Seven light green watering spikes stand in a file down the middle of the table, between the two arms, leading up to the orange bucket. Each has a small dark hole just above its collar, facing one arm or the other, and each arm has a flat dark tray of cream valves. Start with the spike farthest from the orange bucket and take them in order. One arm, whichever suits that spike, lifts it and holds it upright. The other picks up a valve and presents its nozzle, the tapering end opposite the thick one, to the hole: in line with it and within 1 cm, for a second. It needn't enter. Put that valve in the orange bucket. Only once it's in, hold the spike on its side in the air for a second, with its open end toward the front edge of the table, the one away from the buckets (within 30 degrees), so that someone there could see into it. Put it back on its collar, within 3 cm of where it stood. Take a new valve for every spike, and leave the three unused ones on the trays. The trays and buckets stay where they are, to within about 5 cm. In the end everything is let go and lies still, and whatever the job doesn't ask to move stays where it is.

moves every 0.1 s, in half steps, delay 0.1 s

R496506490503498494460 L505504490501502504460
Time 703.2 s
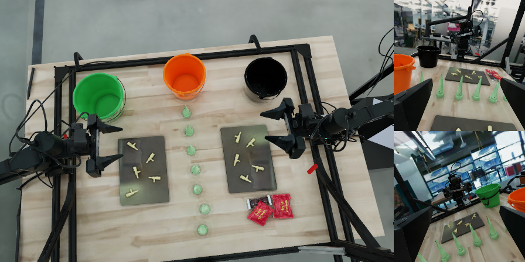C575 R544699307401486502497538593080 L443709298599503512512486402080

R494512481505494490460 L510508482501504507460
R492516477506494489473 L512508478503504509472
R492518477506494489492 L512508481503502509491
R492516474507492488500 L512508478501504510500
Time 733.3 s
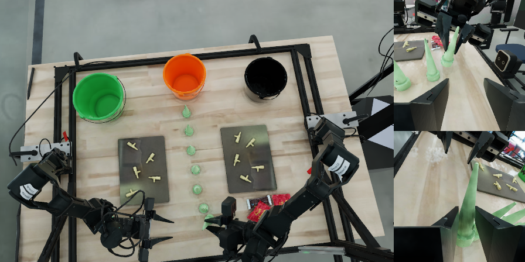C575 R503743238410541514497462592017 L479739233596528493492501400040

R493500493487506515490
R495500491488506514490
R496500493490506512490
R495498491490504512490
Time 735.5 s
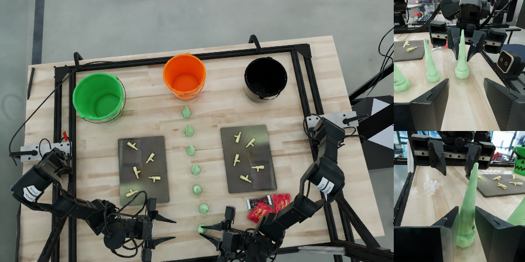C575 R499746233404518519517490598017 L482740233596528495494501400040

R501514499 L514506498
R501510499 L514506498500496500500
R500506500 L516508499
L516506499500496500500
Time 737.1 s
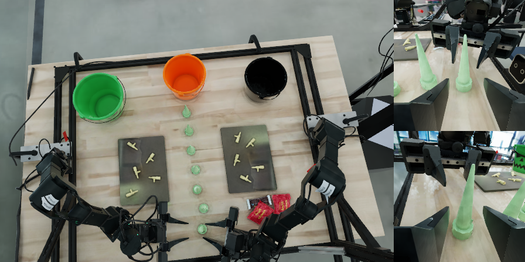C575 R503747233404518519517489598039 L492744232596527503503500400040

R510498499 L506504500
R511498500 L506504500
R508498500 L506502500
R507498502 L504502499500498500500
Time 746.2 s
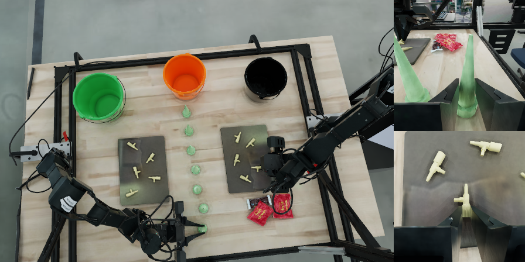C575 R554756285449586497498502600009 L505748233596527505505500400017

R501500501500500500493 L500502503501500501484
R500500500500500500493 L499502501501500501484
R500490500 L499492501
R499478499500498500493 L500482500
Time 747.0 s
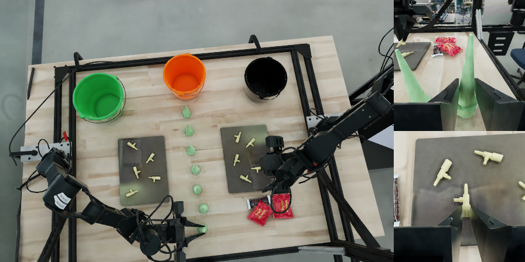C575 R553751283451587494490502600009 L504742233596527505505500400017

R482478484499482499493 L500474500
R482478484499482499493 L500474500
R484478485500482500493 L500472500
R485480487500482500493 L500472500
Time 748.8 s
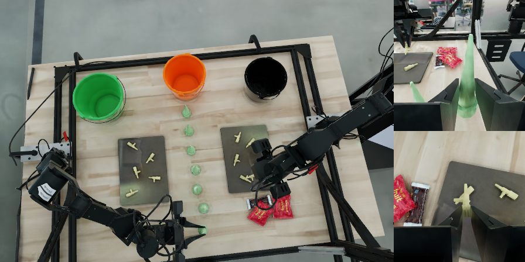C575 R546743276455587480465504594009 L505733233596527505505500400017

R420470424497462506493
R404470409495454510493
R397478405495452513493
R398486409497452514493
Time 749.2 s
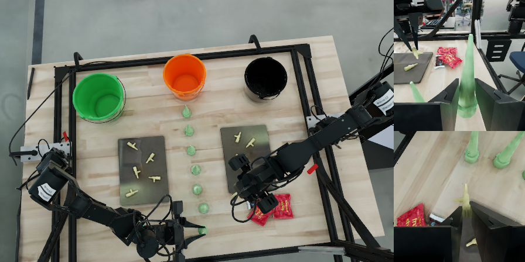C575 R527738258459584463438505579009 L505733233596527505505500400017

R408496422497458514493
R428500441495466513493
R456504465497480508493
R484502485500492503493
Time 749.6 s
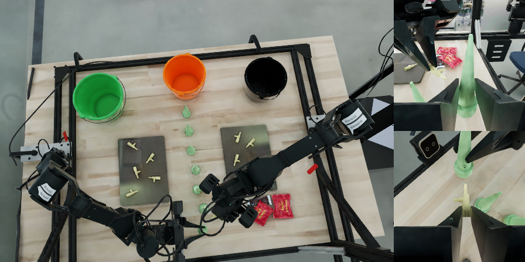C575 R512738246463579452421501562009 L505733233596527505505500400017

R497504497
hold
hold
hold
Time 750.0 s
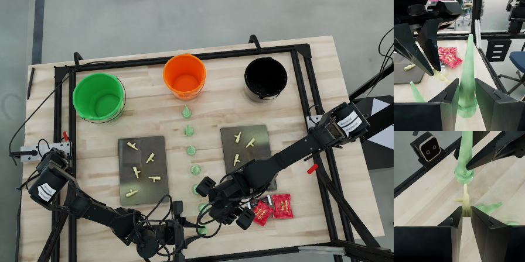C575 R512738245463580452421501561009 L505733233596527505505500400017

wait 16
R497500497
R495498494
R495498491
R495500491
R493498493501500499493
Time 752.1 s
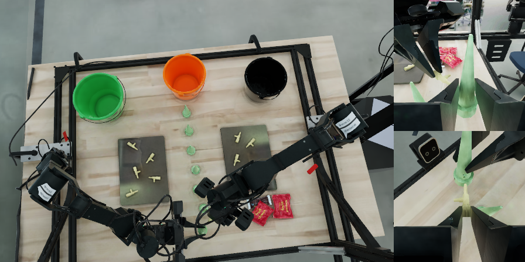C575 R511738244463580452421501561009 L505733233596527505505500400017

R493498493
R497498494
hold
hold
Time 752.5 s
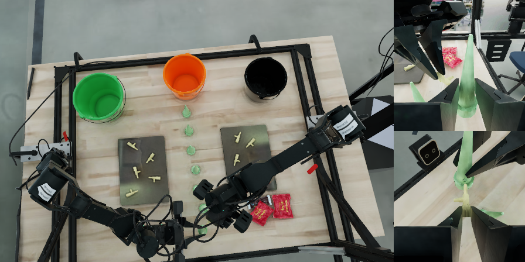C575 R510738243464580452421501561009 L505733233596527505505500400017

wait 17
R504496507
R511492512
R507492510
R505492509
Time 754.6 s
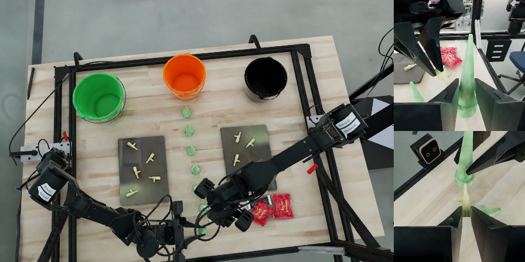C575 R512737244464580452421501562009 L505733233596527505505500400017

R508492509
R510492510
R509490513
R511488515
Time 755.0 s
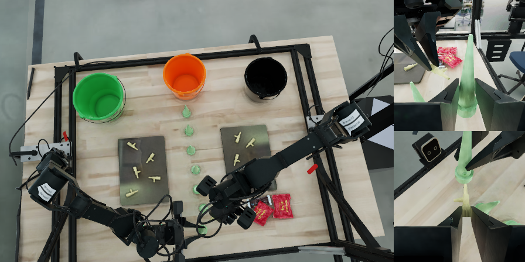C575 R513736246464580452421501562009 L505733233596527505505500400017

R511484515
R512482513
R509480513
R508480509
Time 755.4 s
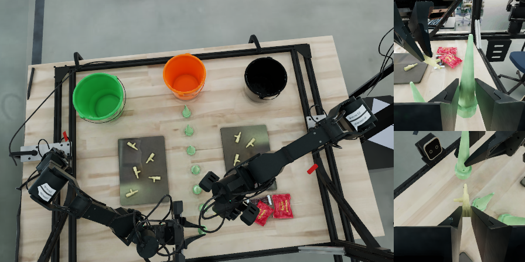C575 R515732249464580452421501562009 L505733233596527505505500400017

R504488504
R501496501
hold
hold
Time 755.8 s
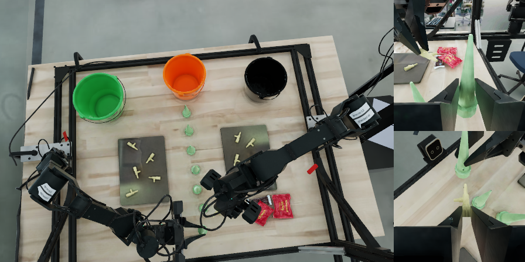C575 R516731250464580452421501561009 L505733233596527505505500400017

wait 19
R491498508501504499493
R468494533502514496493
R434488567503528494493
R410484606505544490493
R399480641505554487493
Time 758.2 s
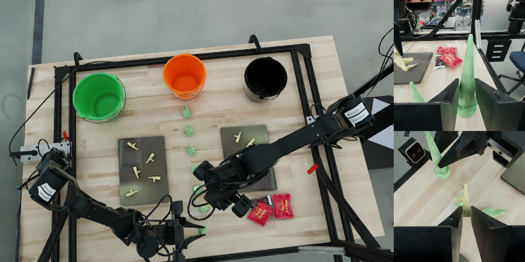C575 R504729261459582460433502574009 L505733233596527505505500400017

R397480676505564487493
R407478705505568487493
R426478725503572486493
R453480739503574486493
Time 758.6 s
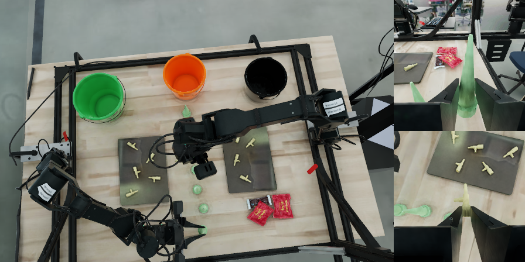C575 R485724301454587484474503596009 L505733233596527505505500400017

R479482738502572487493
R505486725500566486493
R523486700500558489493
R534490665499550490493
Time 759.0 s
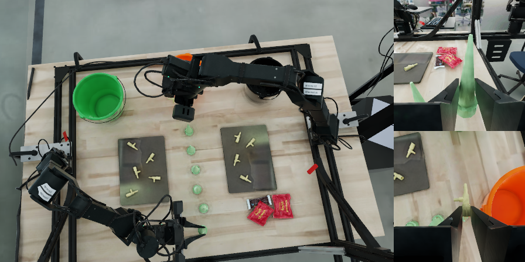C575 R484721346460591506520502598009 L505733233596527505505500400017

R533494620500538492493
R523496572500522494493
R512500527500508497493
R501502504
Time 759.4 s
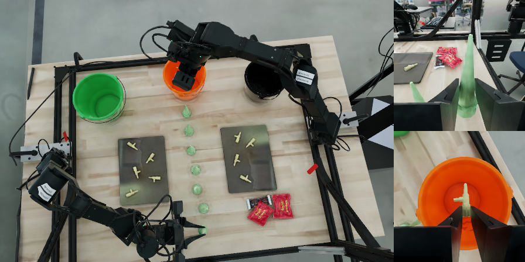C575 R488721363466593513538501593009 L505733233596527505505500400017

hold
hold
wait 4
R497510500499500499493
R499522501499500496493
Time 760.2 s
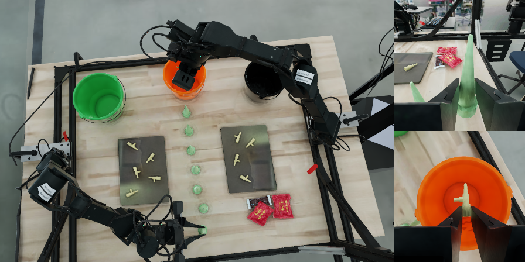C575 R488721363466593513538501593009 L505733233596527505505500400017

R497528500497500494493
R497530503497500494493
R496526501497500494493
R496528501497500494493
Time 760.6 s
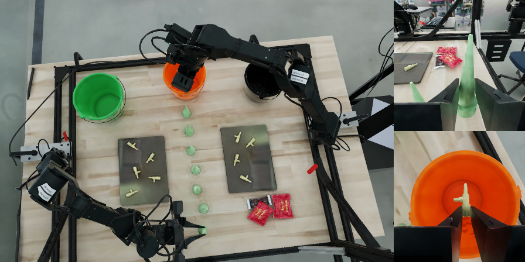C575 R487727363469595511538502593009 L505733233596527505505500400017

R496528501497500494493
R497528503499500493493
R497526503
R497526503499502496493
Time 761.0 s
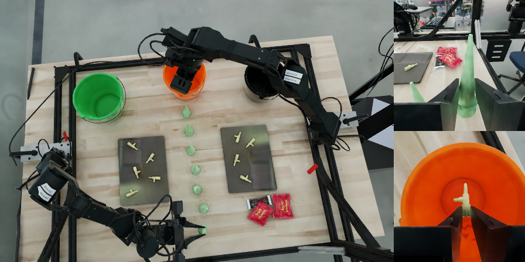C575 R487732363473596509537502593009 L505733233596527505505500400017

R497528500497502494493
R496528501497500494493
R497528503499500493493
R497528503497500494493
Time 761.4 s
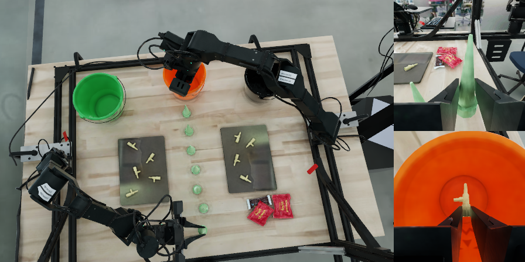C575 R486738363477597508538502592009 L505733233596527505505500400017

R497528503497500494493
R497528503497500494493
R496528501497500494493
R496528501497500494493
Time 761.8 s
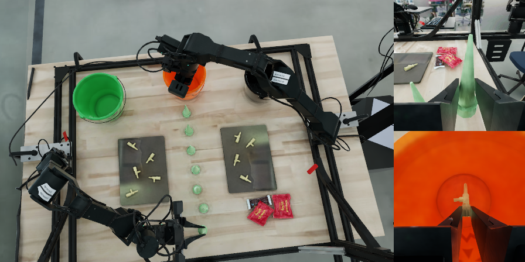C575 R486744364481598506538501592009 L505733233596527505505500400017

R499518501499500496514
R500506500501500499514
R500500500500500500511
hold
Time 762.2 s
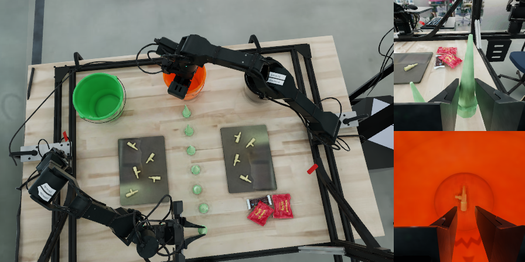C575 R486746364482598506538501592021 L505733233596527505505500400017

R500488500503500503500
R503480497503500506500
R504470499504500507500 L500502497456488497490
R506470500504500507500 L500500500410478494490
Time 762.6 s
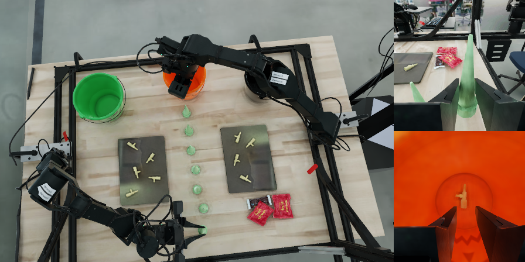C575 R486743363479598507538501592021 L505733233596527505507493400017

R504470499503500506500 L500500500390472494490
R504474499503500506500 L500500500398476494490
R501482499 L501500501431484496490
R503484497501500504500 L500502503438486498490
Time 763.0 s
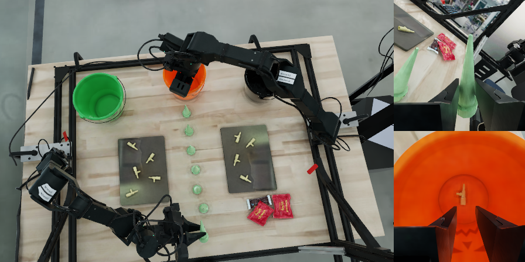C575 R486738363476597509538501592021 L505733233596526504522431431017

R503482500 L500500500434484496490
R503480500501500504500 L500502500428482496490
R501488501 L500500500458490499490
R503492500503500503500 L500500500463490499490
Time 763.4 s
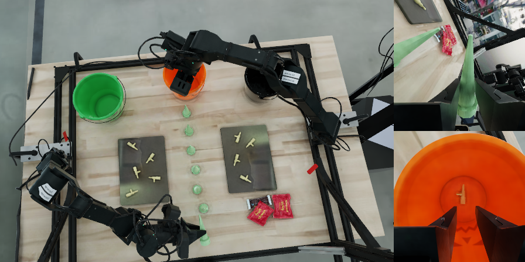C575 R487735363473596510538501592021 L504733234596526504526410466017

R501486499 L500500500455488499490
R503486500503500503500 L500498500446486495490
R503486500 L500498500452488496490
R503492500 L501500501466492499490
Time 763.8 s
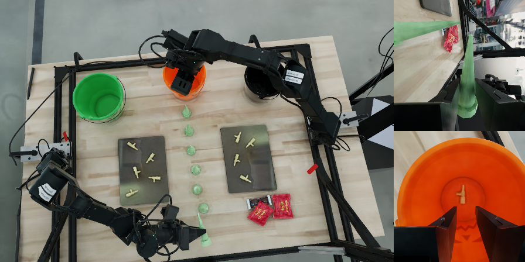C575 R487732363471595511538501592021 L504733234597526505526403497017

R501492501500500503500 L500504500484496501490
R501490501
R501492499
R500492500
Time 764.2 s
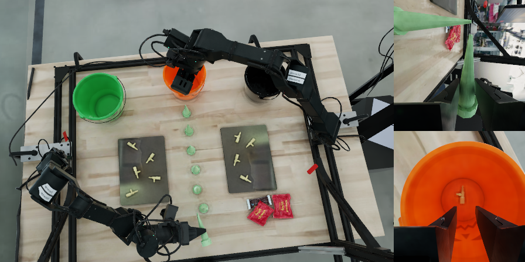C575 R487731363471595511538501592021 L504734234596526505526404505017

R500490500503500503500
R500492500
R501494499
R503492500
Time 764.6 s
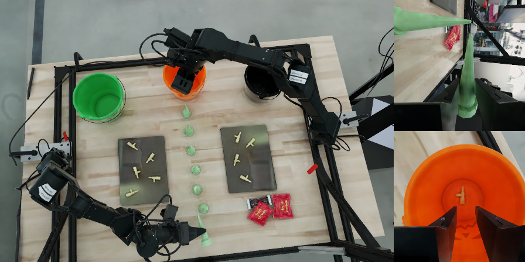C575 R487730363469594511538501593021 L504734234596526505526404505017

R501492501500500503500
R500494500
R501490499500500503500
R500492500
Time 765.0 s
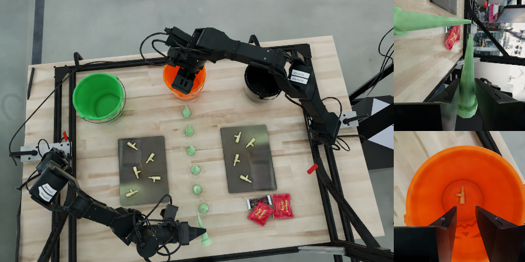C575 R488728363468594512538501592021 L504734234596526505526404505017

R503494500501500501500
R501494499
R501494499
R500496500
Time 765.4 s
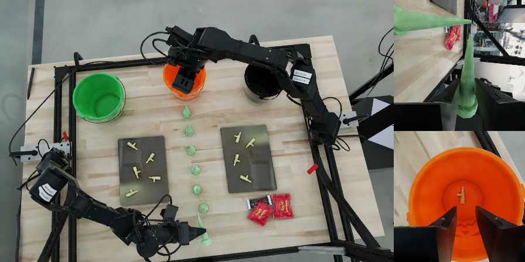C575 R488727363467594512538501593021 L504734234596526505526404505017

hold
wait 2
R507496490497508500509 L500500500544512503490
R513492482496514498509 L500500500589522504490
R518492478493518496506 L500498500612528505490
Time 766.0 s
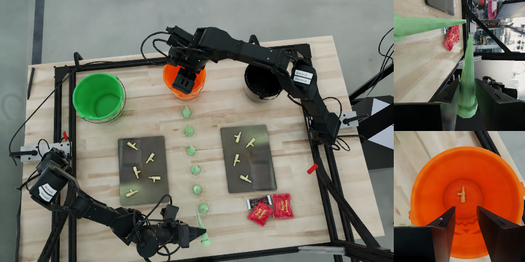C575 R489726361468594512542503591029 L504734234596527505527407475017

R518492478495518494500 L499500501613528507490
R519492477495516494500 L499500501613526507490
R519492479493518496500 L500498500612528505490
R518492478493518496500 L501496499612528505490
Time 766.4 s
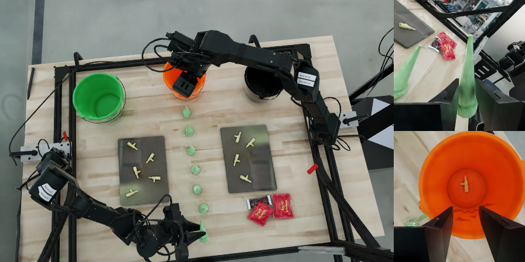C575 R492724356473596512552504585030 L504733233596527505518454413017

R518492478496518496500 L501498499612526505490
R519492477496516496500 L500508500568516502490
R519492477497518494500 L500520500524506502490
R518494478497518494500 L500526500
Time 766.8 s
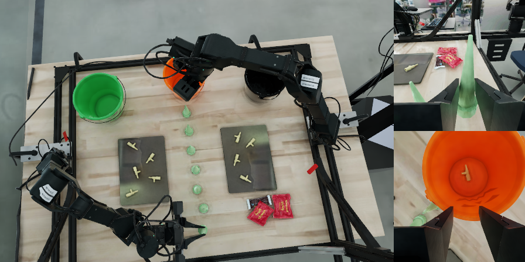C575 R496723352478597512562504578030 L505735233596527505505501400017

R518496478496518496500 L500524500
R519500477496518496500 L500524500
R519502477497518494500 L500526500
R518508478497518494500 L500526497
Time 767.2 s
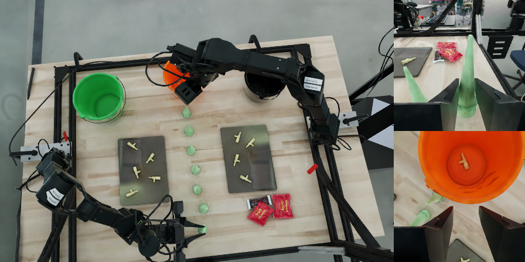C575 R499722347483598513572503569030 L505740233596527505505500400017

R518510481499518496500 L500526500
R518512481499518496500 L500524500
R516514479500518494500 L500524500
R516516479500516494500 L500522500
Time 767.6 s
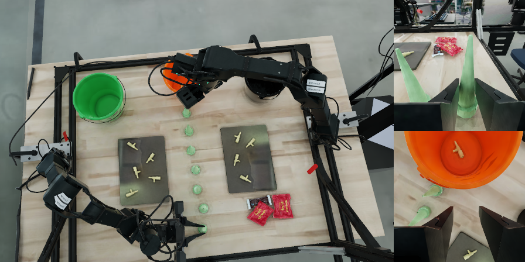C575 R503725343488598515580501560030 L504745233596528505505500400017

R519514479499516496500 L500516500
R518512481500518497500 L501506499
R516514479503518497500 L500506500
R516514479503518497500
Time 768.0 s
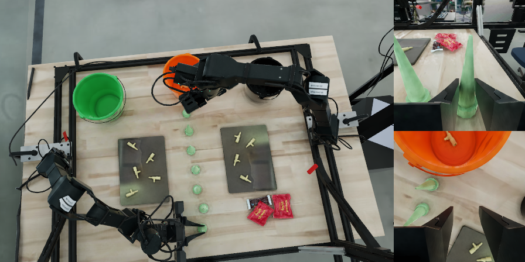C575 R506727339493598517587498550030 L504748233596527505505500400017

R516514479503516497500 L500502500
R515514481502518496500 L500502500500500500524
R515514481502518496500 L500500500500500500524
R516514479503516497500 L500500500500500500519
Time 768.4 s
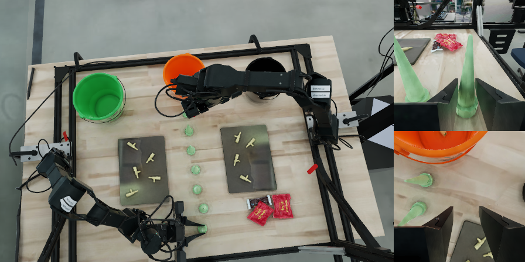C575 R509730335498598519592495539030 L504748233596527505505500400036

R518514481503516497500
R518514481504516499500 L494498500
R515512478504518499500 L486498500
R516514479506518497500 L482496498
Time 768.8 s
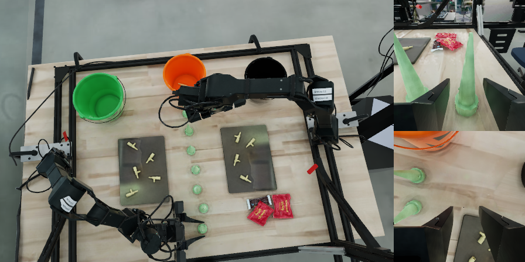C575 R513733331501597522596492528030 L503748233596527505505501400038

R515512481504516499500 L482496498
R518514481504516499500 L483494502
R516512479504516499500 L483494505
R516514479506516497500 L484494507
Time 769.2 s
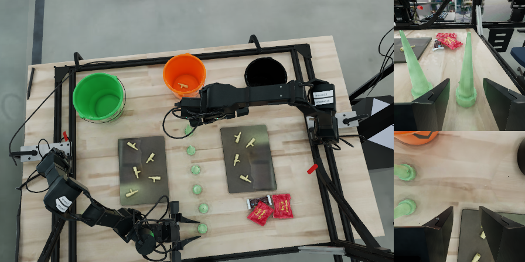C575 R516735327505597525598490517030 L500747233596527505505501400038

R515514481507516499500 L486494508
R515514481507516502500 L487498512500502500500
R516514482506516500500 L492498515500504500500
R515512481506516500500 L495496515500506500500
